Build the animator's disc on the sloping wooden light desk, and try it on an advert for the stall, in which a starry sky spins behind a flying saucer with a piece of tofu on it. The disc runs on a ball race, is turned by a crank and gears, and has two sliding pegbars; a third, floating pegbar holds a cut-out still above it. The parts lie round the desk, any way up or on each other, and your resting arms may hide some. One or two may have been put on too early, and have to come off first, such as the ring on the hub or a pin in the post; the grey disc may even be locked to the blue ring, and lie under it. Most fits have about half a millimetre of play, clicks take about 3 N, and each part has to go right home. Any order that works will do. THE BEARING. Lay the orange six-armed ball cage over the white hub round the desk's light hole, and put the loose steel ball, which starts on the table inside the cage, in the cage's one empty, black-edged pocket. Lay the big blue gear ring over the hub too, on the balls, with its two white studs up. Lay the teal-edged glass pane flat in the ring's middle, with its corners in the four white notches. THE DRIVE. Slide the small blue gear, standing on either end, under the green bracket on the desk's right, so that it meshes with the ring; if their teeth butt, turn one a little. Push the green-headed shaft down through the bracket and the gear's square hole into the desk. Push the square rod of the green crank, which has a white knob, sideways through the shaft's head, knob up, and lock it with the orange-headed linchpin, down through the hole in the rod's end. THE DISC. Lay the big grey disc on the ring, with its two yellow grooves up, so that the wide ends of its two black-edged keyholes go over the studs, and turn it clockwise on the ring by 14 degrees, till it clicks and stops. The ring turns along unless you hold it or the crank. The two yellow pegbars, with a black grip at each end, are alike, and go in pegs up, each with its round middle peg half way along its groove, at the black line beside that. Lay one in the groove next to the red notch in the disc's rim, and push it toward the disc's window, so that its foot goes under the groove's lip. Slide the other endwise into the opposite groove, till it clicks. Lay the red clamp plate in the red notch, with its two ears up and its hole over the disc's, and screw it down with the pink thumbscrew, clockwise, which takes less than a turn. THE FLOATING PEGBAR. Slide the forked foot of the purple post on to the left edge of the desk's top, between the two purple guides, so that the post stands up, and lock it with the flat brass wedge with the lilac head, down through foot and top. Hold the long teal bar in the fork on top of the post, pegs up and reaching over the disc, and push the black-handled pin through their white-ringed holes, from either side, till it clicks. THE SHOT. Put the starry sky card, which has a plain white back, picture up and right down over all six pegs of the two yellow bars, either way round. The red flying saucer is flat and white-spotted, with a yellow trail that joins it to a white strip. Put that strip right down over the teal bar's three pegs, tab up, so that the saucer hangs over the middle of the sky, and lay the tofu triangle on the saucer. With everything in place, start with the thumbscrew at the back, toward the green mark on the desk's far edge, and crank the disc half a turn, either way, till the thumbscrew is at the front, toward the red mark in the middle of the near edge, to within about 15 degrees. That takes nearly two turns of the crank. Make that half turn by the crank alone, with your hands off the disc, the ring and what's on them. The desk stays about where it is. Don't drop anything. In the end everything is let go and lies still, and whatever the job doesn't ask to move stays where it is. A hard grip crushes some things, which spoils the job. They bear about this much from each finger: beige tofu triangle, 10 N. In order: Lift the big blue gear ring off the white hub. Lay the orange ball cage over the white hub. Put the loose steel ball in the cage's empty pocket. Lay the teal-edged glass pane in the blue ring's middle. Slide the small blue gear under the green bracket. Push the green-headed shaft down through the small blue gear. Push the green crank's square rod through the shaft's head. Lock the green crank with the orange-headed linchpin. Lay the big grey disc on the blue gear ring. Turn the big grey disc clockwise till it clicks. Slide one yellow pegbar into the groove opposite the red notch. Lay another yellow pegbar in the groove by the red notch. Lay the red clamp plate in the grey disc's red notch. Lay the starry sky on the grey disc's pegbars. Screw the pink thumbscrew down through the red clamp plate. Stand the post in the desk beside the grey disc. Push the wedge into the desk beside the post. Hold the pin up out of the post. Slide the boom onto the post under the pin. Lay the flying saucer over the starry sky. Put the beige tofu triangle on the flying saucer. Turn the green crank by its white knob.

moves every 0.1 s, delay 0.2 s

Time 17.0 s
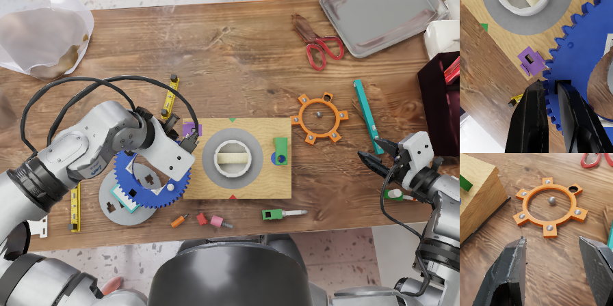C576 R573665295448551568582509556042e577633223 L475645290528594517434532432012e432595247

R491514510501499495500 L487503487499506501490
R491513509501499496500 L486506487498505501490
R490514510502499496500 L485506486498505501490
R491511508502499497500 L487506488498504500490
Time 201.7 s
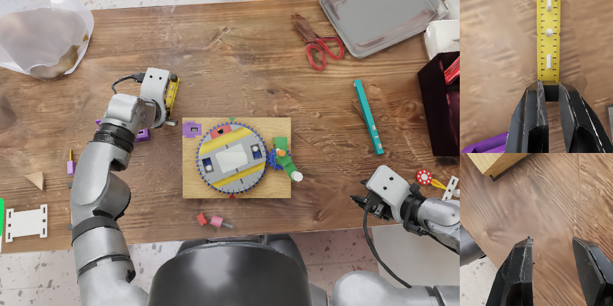C576 R568664271455580541562495578031e587586231 L465681320509592537598499479012e454618264

hold
L500488498
L499475496500501501490
L502459483502508500490
L506451472505515499490
L509457466506519499490
L515466466506520498490
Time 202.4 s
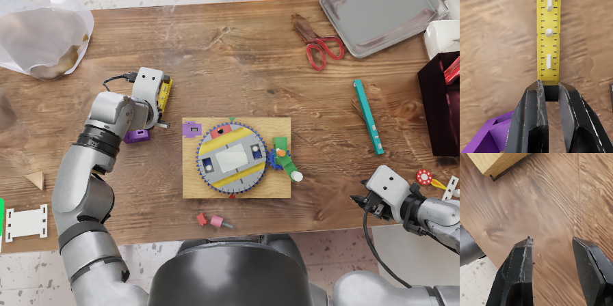C576 R568664271455580541562495578031e587586231 L460672314505593536596505474012e446616260

L513474471506517497490
L509477470506517498490
L508479468507518498490
L509482473506516498490
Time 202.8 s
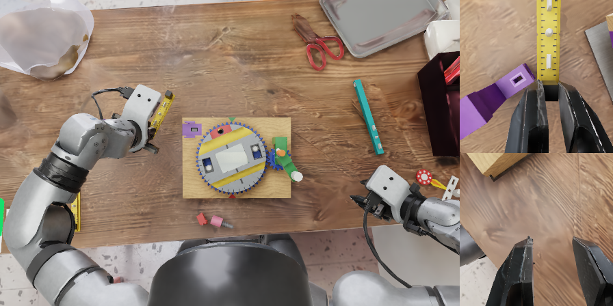C576 R568664271455580541562495578031e587586231 L461664301511592538589508454012e435613250

L510484474507516498490
L508485471508517498490
L504487476508515499490
L509487477508517499490
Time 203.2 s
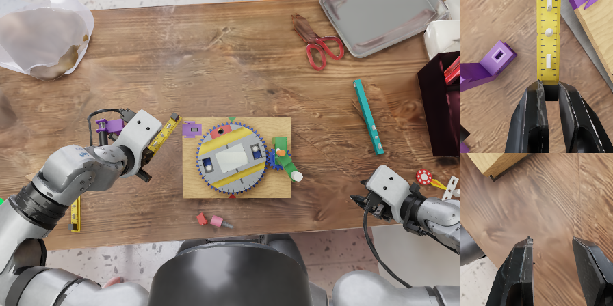C576 R568664271455580541562495578031e587586231 L461661287518591537578509439012e429607239

L509489474508518499490
L505491477508515500490
L511492477509517499490
L513495473508519499490
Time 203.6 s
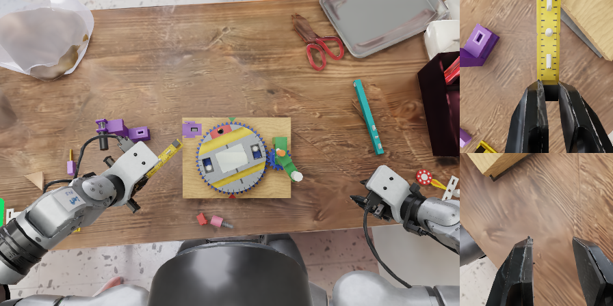C576 R568664271455580541562495578031e587586231 L460659276523590538566514426012e427597228

L510498476506516499490
L514501478506515498490
L512505478505514498490
L508505481503511500490
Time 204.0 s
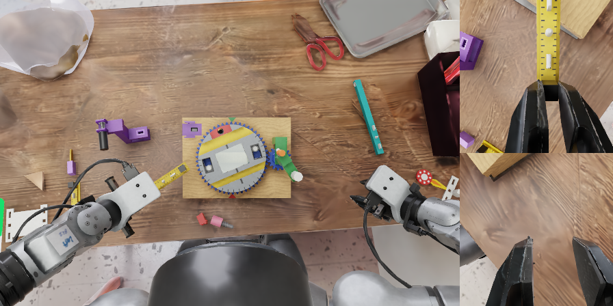C576 R568664271455580541562495578031e587586231 L463659268530587540551520417012e429586223

L510507487503509499490
L510509490502507500490
L510510491501506500490
L507508493501504501490
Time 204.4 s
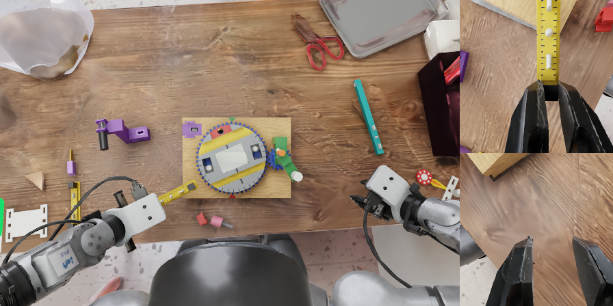C576 R568664271455580541562495578031e587586231 L466662262535585539541523412012e429585223

L506506497
L506505499
L506504501
L505502501
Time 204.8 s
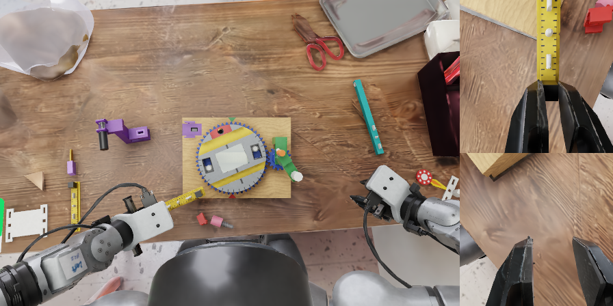C576 R568664271455580541562495578031e587586231 L468664261535585538538524411012e428589224

L505502501
L506502501
L506502501
L504501500
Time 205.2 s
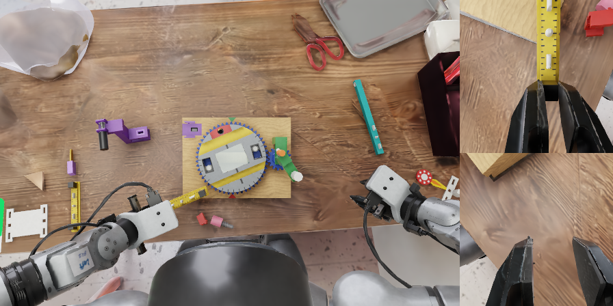C576 R568664271455580541562495578031e587586231 L470665262535585539537525411012e427593224

L502500499
L502499499
L503499499
L502499499
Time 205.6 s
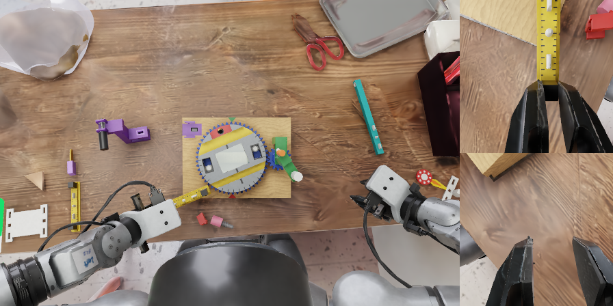C576 R568664271455580541562495578031e587586231 L470666262534586539537525411012e426594225

hold
hold
hold
hold
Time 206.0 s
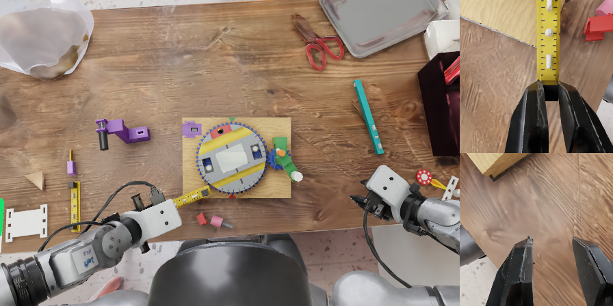C576 R568664271455580541562495578031e587586231 L471665262535585539538525411012e426595225

hold
L502500500
L504500501
L504501502
L504501502
L504501502500501500490
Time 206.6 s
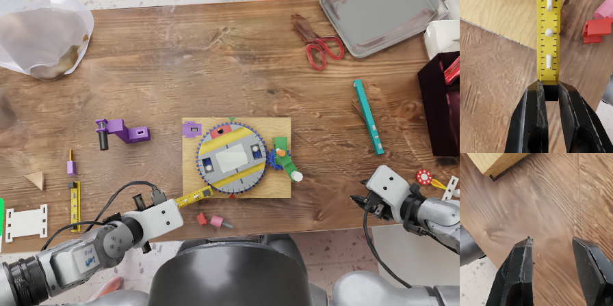C576 R568664271455580541562495578031e587586231 L472665262535585538538524411012e426596225

L503501502
L501500502
L500500501
hold
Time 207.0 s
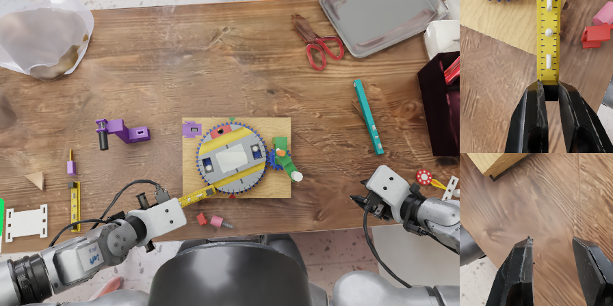C576 R568664271455580541562495578031e587586231 L473666262536585538537524410012e426598226

hold
L499501502
L498501502
L498501502
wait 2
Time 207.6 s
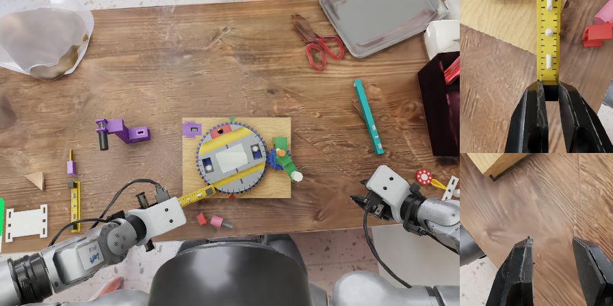C576 R568664271455580541562495578031e587586231 L473666263536585538537524410012e426598226

hold
hold
L501501501
L502502501
L501502501
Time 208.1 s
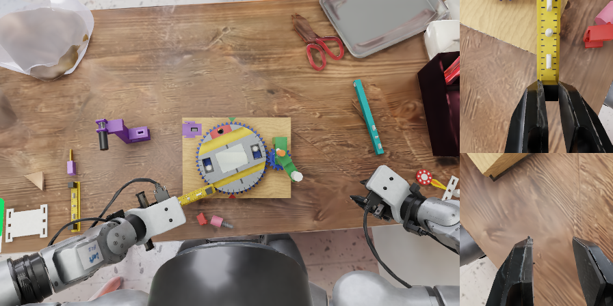C576 R568664271455580541562495578031e587586231 L473666263536585538537524410012e426598226

L500502502
L500501503
L500501503
L499500503
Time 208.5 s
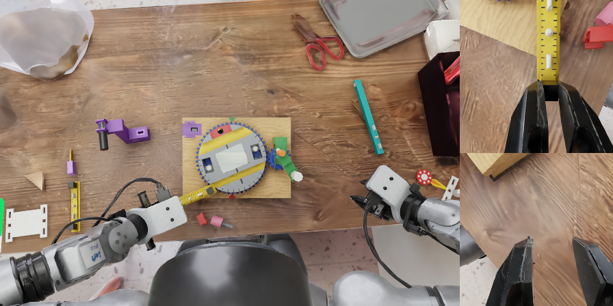C576 R568664271455580541562495578031e587586231 L473667263536585537537524410012e426599226

L498500504
L498499504
L499499504
L500499504
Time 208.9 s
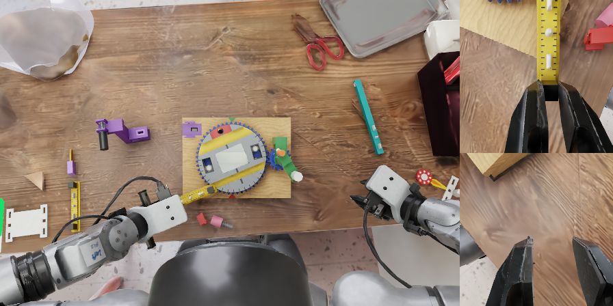C576 R568664271455580541562495578031e587586231 L473667264537585537537523410012e426600227

L502500503
L503500503
L503499502
L500500500500500500490
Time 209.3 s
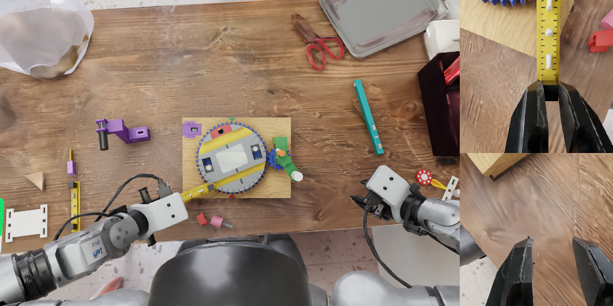C576 R568664271455580541562495578031e587586231 L474666265537585538536524410012e426601227

L500500500
hold
hold
hold
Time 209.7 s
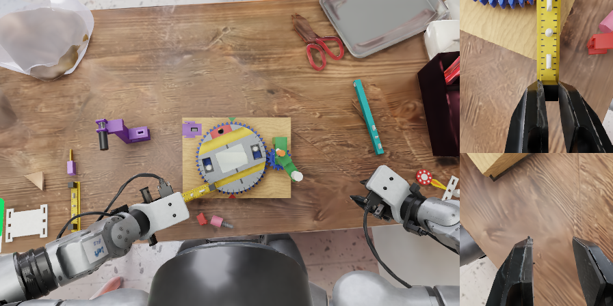C576 R568664271455580541562495578031e587586231 L474666265537585537537524410012e426602227

hold
L502499501
L504498501500499501490
L504498501
L504499500
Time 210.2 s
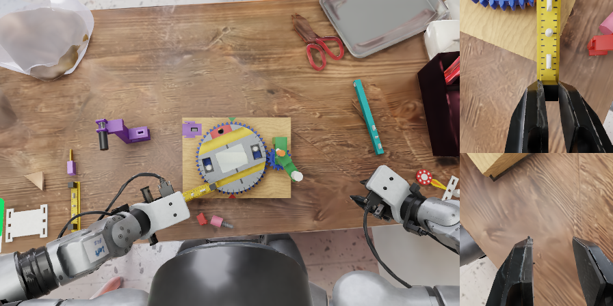C576 R568664271455580541562495578031e587586231 L475666266536585538536524410012e426602228

L504499501
L505499501
L504499501
L504499501
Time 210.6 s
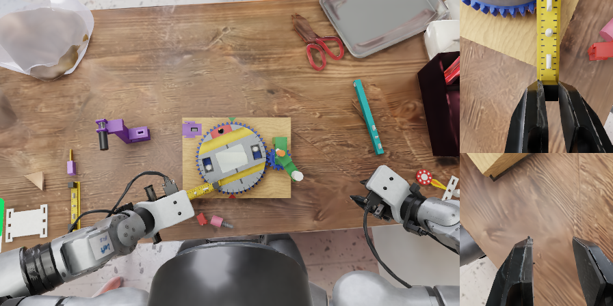C576 R568664271455580541562495578031e587586231 L476666266536585538537524410012e426605229

L505499502
L506499502
L504499501
L504499501
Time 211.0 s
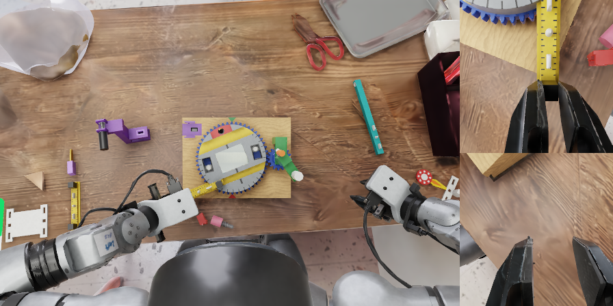C576 R568664271455580541562495578031e587586231 L478666267536585538537524410012e426608231

L504499501
L505499502
L504499501
L505499501
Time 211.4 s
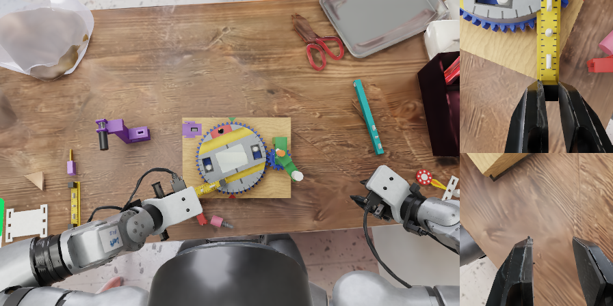C576 R568664271455580541562495578031e587586231 L480666267536585538537524410012e427610233

L505499502
L505499502
L504499501
L504499502
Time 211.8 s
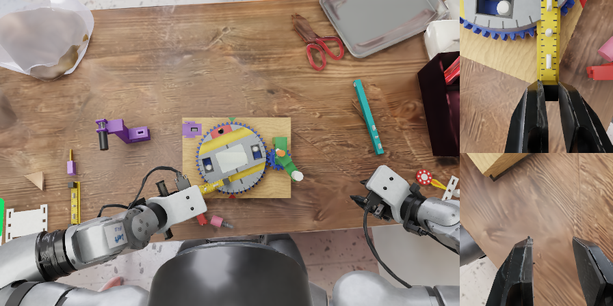C576 R568664271455580541562495578031e587586231 L482665268536585538537524410012e428612236

L505499502e503500509
L505499502e503500510
L503500500
L502500500
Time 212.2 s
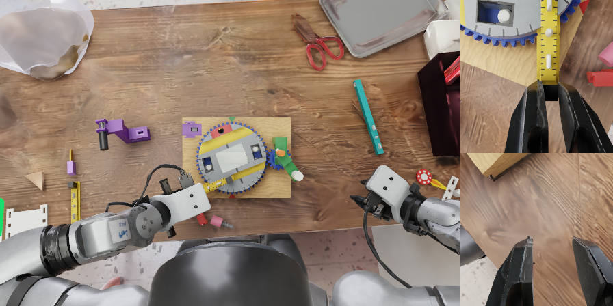C576 R568664271455580541562495578031e587586231 L483665269535586538536525410012e428613238

hold
hold
L503499501
L505499501
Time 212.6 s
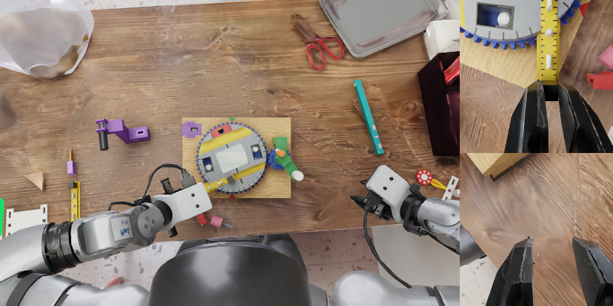C576 R568664271455580541562495578031e587586231 L483665269535586538537524410012e429613239

L505499502
L504499502
L504499502
L505499502
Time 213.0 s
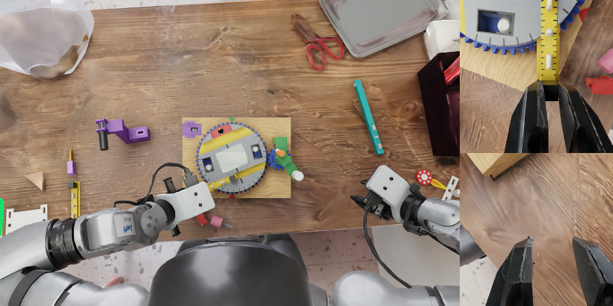C576 R568664271455580541562495578031e587586231 L485665269536586538537524410012e430615240

L505499502
L505499502
L505499503
L506499503
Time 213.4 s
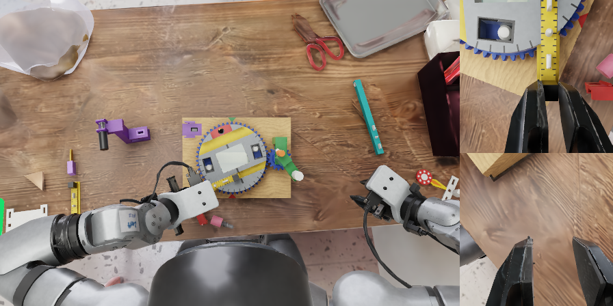C576 R568664271455580541562495578031e587586231 L486665270535586537537524410012e431616242

L506499503
L500500500
L500500500
hold
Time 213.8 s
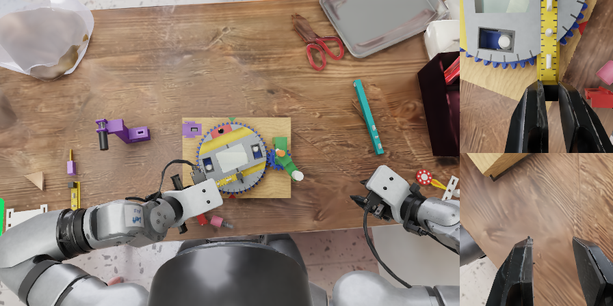C576 R568664271455580541562495578031e587586231 L488665270536586537537524410012e432617244

hold
hold
hold
L502499501
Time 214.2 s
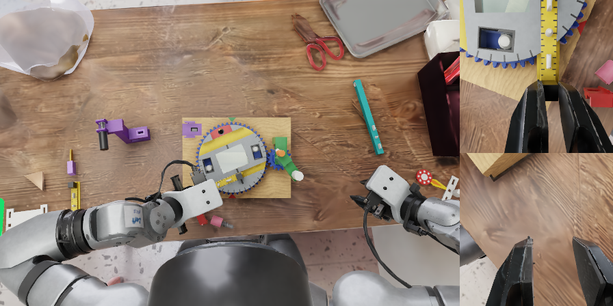C576 R568664271455580541562495578031e587586231 L488665270536586537537524410012e432617244

L504498501501498499490
L506498502
L506498502
L506498503
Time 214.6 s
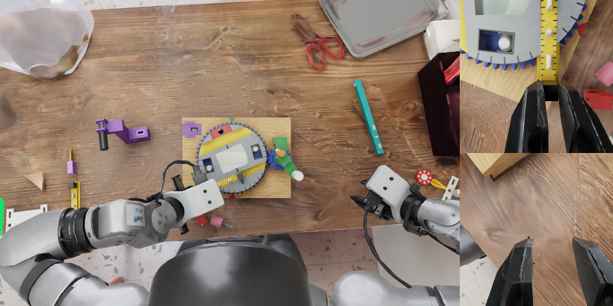C576 R568664271455580541562495578031e587586231 L489665270535585538538524411012e433618245

L505498502
L505498502
L505498502
L506498503
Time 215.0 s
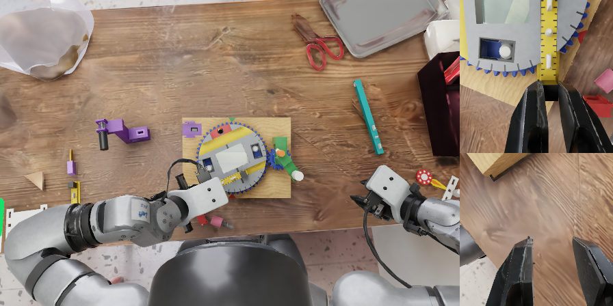C576 R568664271455580541562495578031e587586231 L490664271535585538538524411012e435619247

L506498502
L506498502
L506498502
L507498503
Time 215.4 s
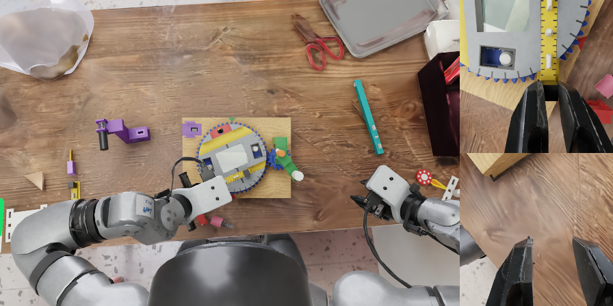C576 R568664271455580541562495578031e587586231 L492664272535585539538524411012e436620249

L506498502
L506498502
L506498502e504495507
L506498502e504495508
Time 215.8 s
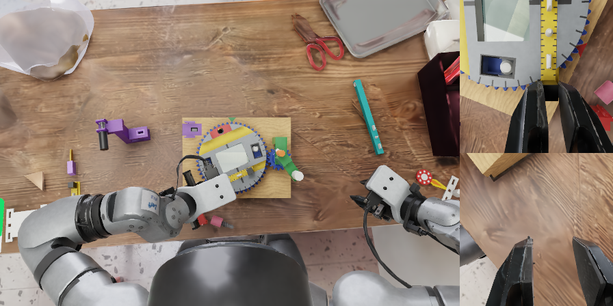C576 R568664271455580541562495578031e587586231 L494664273535585539538524411012e438620251

L506499502
L507499502
L506498502
L506498502
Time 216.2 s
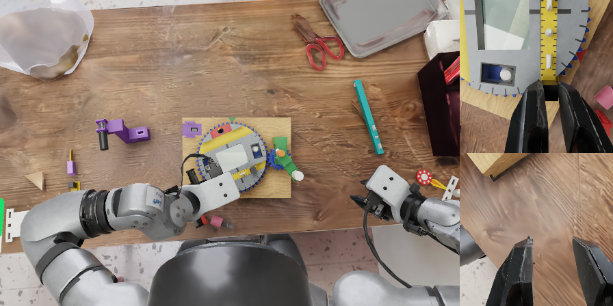C576 R568664271455580541562495578031e587586231 L495664273535585539538525411012e439620253

L506498502
L506498502
L507498502
L507498502
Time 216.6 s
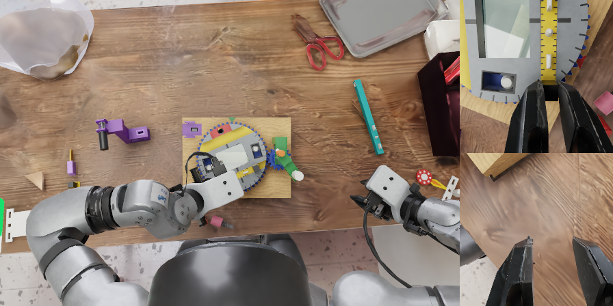C576 R568664271455580541562495578031e587586231 L497664274535585539538524411012e441620254

L505499502
L503499501
L502499501
L502499500
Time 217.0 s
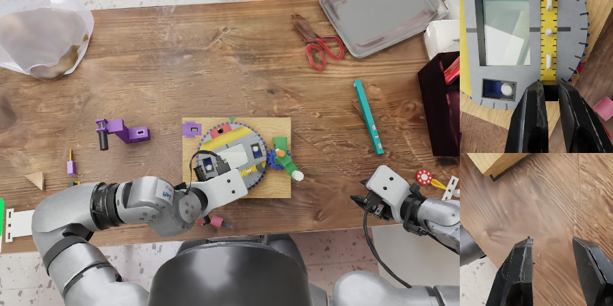C576 R568664271455580541562495578031e587586231 L498664274535585539538525411012e442620255

L502499500
L502499500
L502499500
L502499500
L502499501
L503499502
L503499502
L503499501
L503499501
L502499501
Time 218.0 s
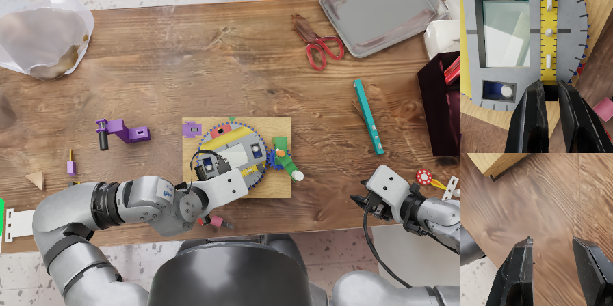C576 R568664271455580541562495578031e587586231 L498664275535585538538524411012e442620255

L502499501
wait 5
L501499501500500500514
L501499501500500500513
L501499501500500500509
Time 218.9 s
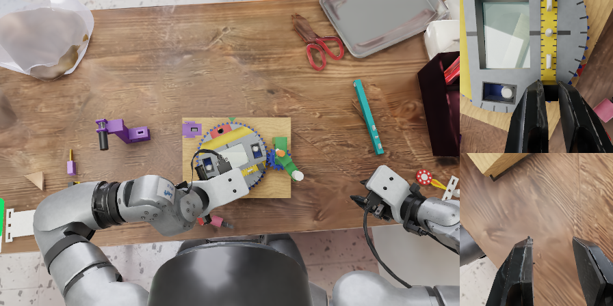C576 R568664271455580541562495578031e587586231 L499664275535585538538524411014e442620256

hold
hold
hold
hold
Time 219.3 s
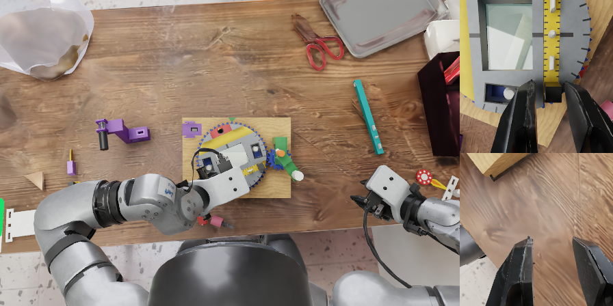C576 R568664271455580540562495578031e587586231 L499663275535585539539525411023e443620256

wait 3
L498488495
L496475491
L486472486496497493500
L477478482492494486500
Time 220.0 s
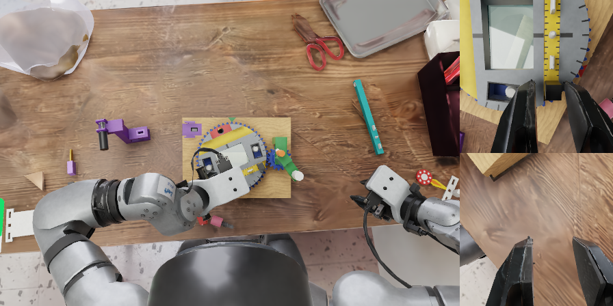C576 R568664271455580540562495578031e587586231 L498659275535585540538526411023e440617253

L474486484492492482500
L478485492497492480500
L478487497498491480508
L478486501501490481508
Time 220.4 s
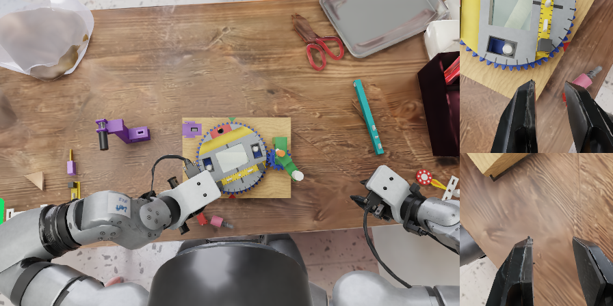C576 R568664271455580540562495578031e587586231 L487656266545584531553503415023e430606239

L480486503503490481505
L481486503503490480500
L478491499501486480500
L470499492496483483500
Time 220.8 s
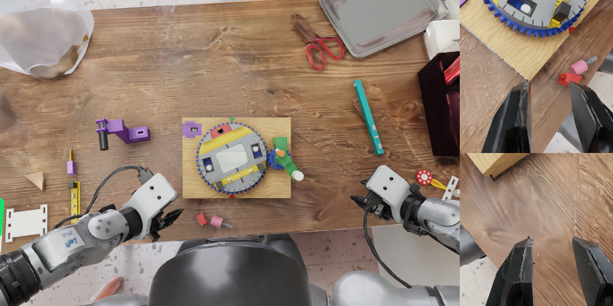C576 R568664271455580540562495578031e587586231 L477654265555575537565490425031e429586225

L465505488494481487500
L461507487494480490500
L459508487494478492500
L457509487494478494500
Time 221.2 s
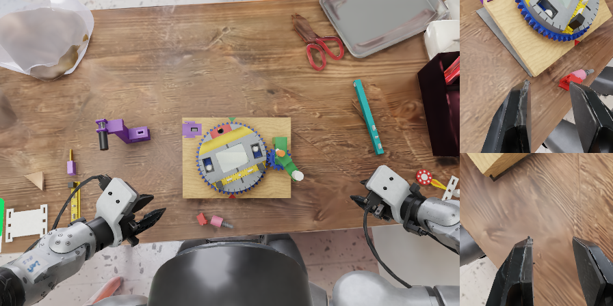C576 R568664271455580540562495578031e587586231 L467653263560565547576474440031e432581224

L455510486494477497500
L454511485493477500500
L468509487494484501500
L468510487494484503500
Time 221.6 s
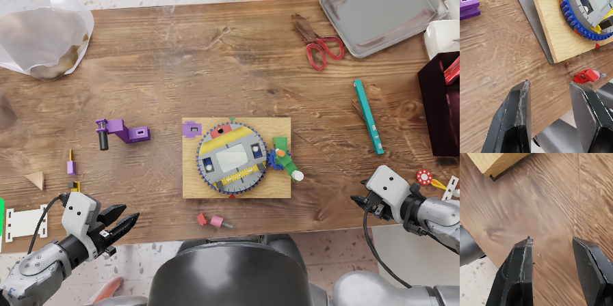C576 R568664271455580540562495578031e587586231 L454655260550563559587467463031e431582223

L464512486494483505500
L469511487494486505500
L467512486493486508500
L462514485492485510500
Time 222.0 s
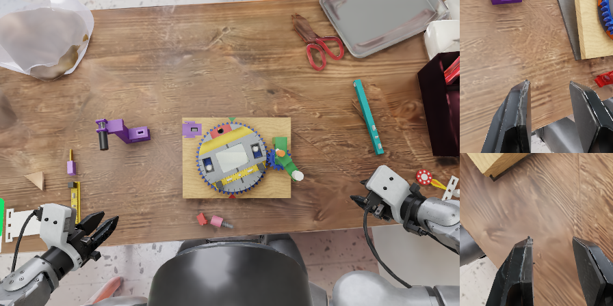C576 R568664271455580540562495578031e587586231 L444658258537567565593468480031e431583223

L467512486493487509500
L466514485492488511500
L462516484490488514500
L469514485491490512500
